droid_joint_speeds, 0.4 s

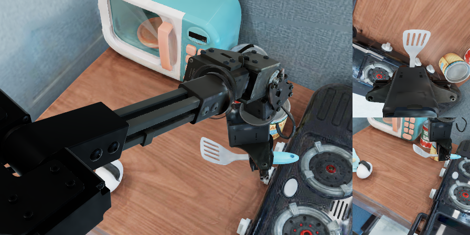R joints -8 7 19 -6 57 -133, 322 -62 109, 10 -11 -99, 80 60 2, 16. Camera 18 -142 590, 49 33 -80, 56 -83 0

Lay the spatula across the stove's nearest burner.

[-0.65, 0.17, -0.02, -0.11, -0.12, 0.52, 1.00]
